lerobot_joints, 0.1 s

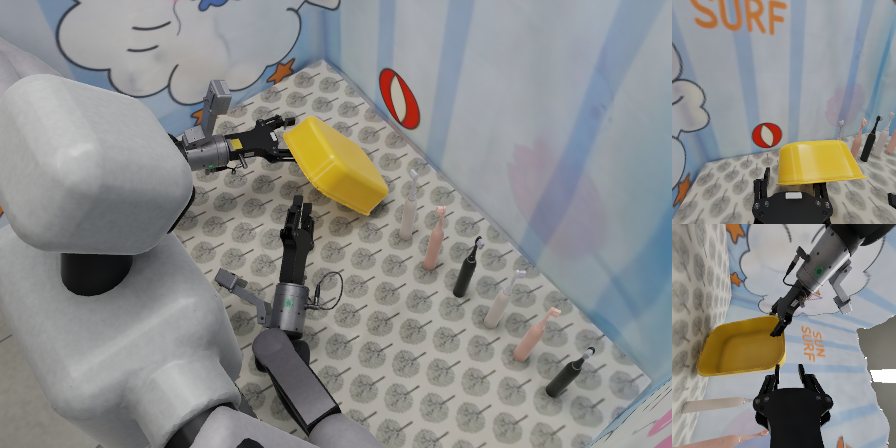R joints 30 30 -97 -101 -64 48 -30, 330 115 189, 68 67 30, -40 0 92, 34. L joints -15 86 69 -125 -57 -29 33, 416 258 182, 95 -24 -20, -24 -97 1, 69. Camera 12 -403 1118, 32 42 -85, 80 -60 0
{"right_j1.pos": 30.1, "right_j2.pos": 30.5, "right_j3.pos": -97.0, "right_j4.pos": -100.6, "right_j5.pos": -64.2, "right_j6.pos": 48.5, "right_j7.pos": -29.7, "right_grip.pos": 48, "left_j1.pos": -15.2, "left_j2.pos": 85.6, "left_j3.pos": 68.6, "left_j4.pos": -125.1, "left_j5.pos": -57.0, "left_j6.pos": -28.8, "left_j7.pos": 33.4, "left_grip.pos": 99}

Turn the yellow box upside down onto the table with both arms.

{"right_j1.pos": 28.9, "right_j2.pos": 35.5, "right_j3.pos": -97.5, "right_j4.pos": -104.1, "right_j5.pos": -64.0, "right_j6.pos": 48.5, "right_j7.pos": -31.3, "right_grip.pos": 48, "left_j1.pos": -14.6, "left_j2.pos": 86.1, "left_j3.pos": 69.1, "left_j4.pos": -125.3, "left_j5.pos": -56.4, "left_j6.pos": -29.4, "left_j7.pos": 33.7, "left_grip.pos": 100}
